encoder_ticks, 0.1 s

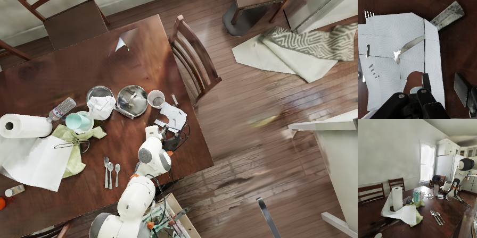R joints -41 38 -12 -120 -43 182 -29, 423 -490 42, 17 -38 -91, -37 83 -42, 31. Camera 380 -548 1429, 4 -3 -100, -56 -83 0
1580,2483,1913,687,1559,4116,1719,31

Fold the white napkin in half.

1586,2502,1911,706,1563,4116,1723,31
